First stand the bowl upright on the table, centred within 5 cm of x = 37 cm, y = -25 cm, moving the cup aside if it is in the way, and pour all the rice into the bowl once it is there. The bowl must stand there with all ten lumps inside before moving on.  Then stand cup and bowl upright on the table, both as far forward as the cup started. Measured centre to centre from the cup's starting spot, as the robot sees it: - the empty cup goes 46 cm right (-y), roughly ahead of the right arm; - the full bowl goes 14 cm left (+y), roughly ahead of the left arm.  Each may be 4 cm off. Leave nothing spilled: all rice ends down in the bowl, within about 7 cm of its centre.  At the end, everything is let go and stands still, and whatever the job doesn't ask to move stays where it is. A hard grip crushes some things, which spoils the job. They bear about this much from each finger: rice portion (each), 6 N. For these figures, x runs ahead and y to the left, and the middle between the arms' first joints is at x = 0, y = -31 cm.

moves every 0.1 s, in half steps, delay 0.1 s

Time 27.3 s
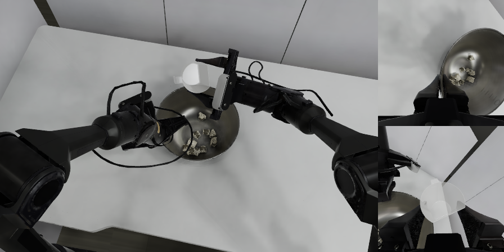C565 R498662361413520546530449580067 L477694334514595528592477531005

R502514500455512521490
R517510493481508505490
R531506489490508500490
R555502479493510495490 L488492500
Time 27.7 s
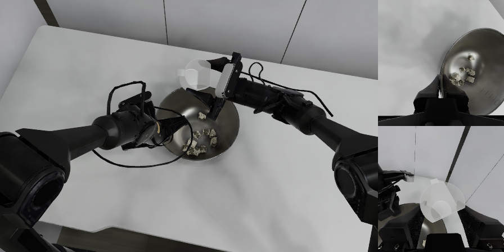C565 R499663360414521546540474588067 L477694334514595528592477531005

R575496474495512495490 L478486499
R580494469497512492490 L471482496
R579500461497512492490 L453478495
R576506456497510492490 L441474497
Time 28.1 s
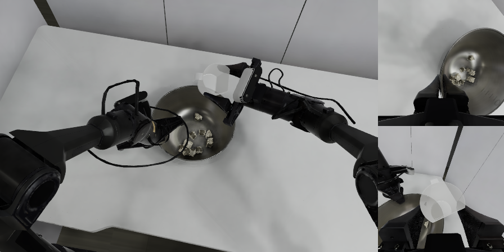C565 R512662356418526551546475585067 L472693333512596526593480531005

R576510452497510492490 L433470500
R555508465499508494490 L454470505505500495496
R555510463497508494490 L455470509507500493496
R558514459497508494490 L449470512509498493496
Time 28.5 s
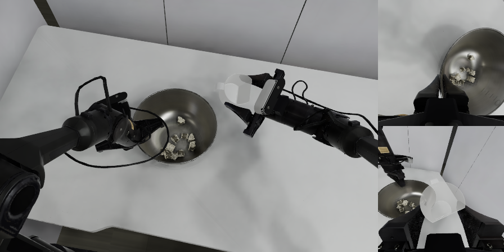C565 R522664351422529555549475583067 L462692331511597524593482532005

R570518453495510493490 L437470512511500492496
R553514461497508494490 L453474511509500495496
R551518462495508495490 L451476512509500495496
R556522457493510495490 L443476513509498495496
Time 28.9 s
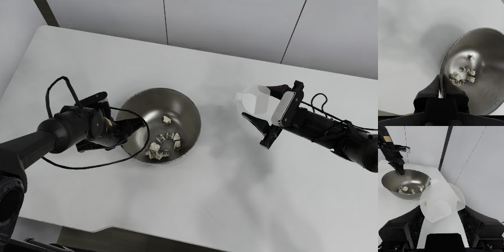C565 R532666345426533559553475581067 L452691330513596524593480532005

R565526449493512495490 L431476513510500496496
R550520460495508495490 L449478512510500496496
R548522460493510497490 L449478512510500496496
R554526455493512497490 L441480509508498497496
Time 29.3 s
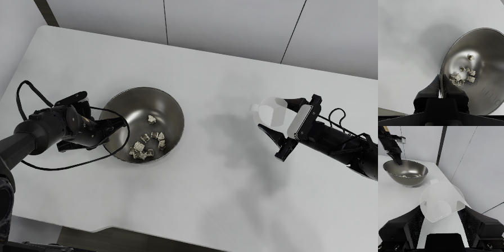C565 R542669339431537562557476578067 L441690330514596524593479531005

R561532448491514495490 L429482509508498497496
R546526460493510497490 L447482510508500497496
R544528461491512497490 L447484510508500497496
R550532456490514500490 L441486509508500497496
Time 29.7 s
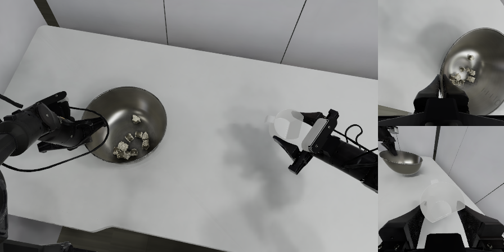C565 R552674333436541566563478575067 L431689330514596525592478531005

R559540448488516498490 L429488509508498499496
R542530459490512500490 L445488511508500499496
R538534460490512500490 L445490513506500499496
R542540457486514502490 L439492511506498497496
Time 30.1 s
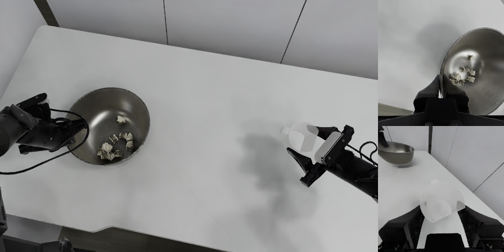C565 R561679327443545568569481570067 L420689330514595526592478531005

R551550452484518502490 L429496511506498497496
R536542460486514504490 L445494513506500497496
R530552461483512507490 L455496513506500499496
R532562461481512509490 L459500512506498497496
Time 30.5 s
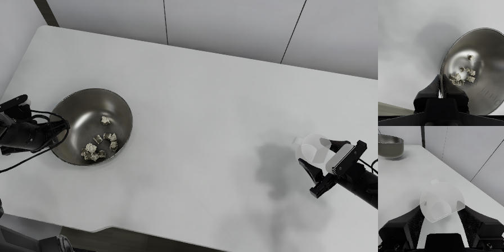C565 R569685321449549571575486564067 L409690330514595526592478531005

R536572458478514512490 L457502511506498497496
R521554466483510509490 L469498511506498497496
R508554474485504508490 L482502513
R501562478485502510490 L492510511
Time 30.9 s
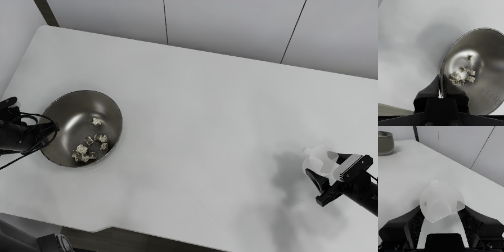C565 R575694317452554570581495559067 L403693329515595526592477531006

R499556482487500508490 L496506513
R498540490493500505490 L496500513506498501496
R500520498 L498498510
R500512498 L497498509
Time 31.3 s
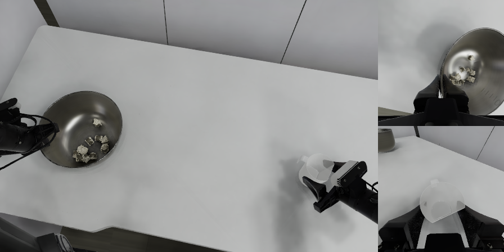C565 R575701315450555567580501560067 L403694330516595527592476530005

R499514494 L497498509
R499512494 L497498509
R499514494 L497498509
R501514492 L497498509
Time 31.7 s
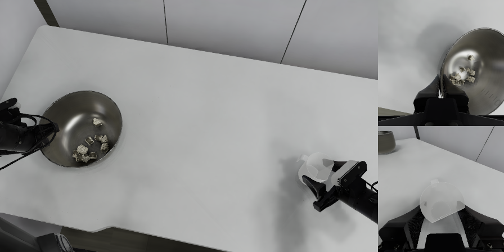C565 R575701315449554567580501559067 L403694330516595527592476530005

R499514492496500499534 L497498509502498500540
R501514492496500499534 L499498506502498500540
R501512492496502499527 L499498504502498500529
R501510494496502499507 L499498504502500500510
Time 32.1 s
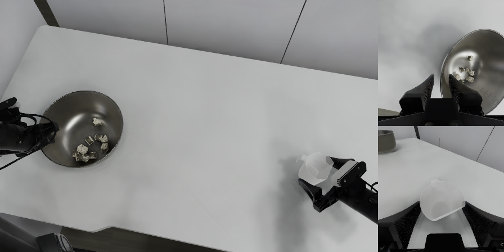C565 R575702315449554567580501560095 L403694330516595528592475531039

R499510494 L498498502
R499510492
R497510492
R497510492
